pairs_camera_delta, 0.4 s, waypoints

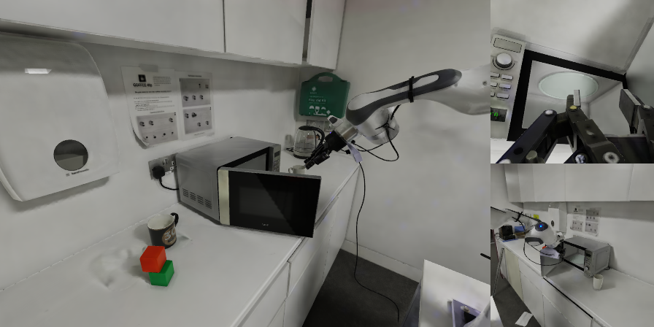R 253 2 859, -65 63 42, -24 35 -91, 45. Camera 549, 0 -93 -36

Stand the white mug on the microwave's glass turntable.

position x=+41 y=+16 z=+64 rotation rx=+1.2 ry=+1.1 rz=+5.5 grip=+11
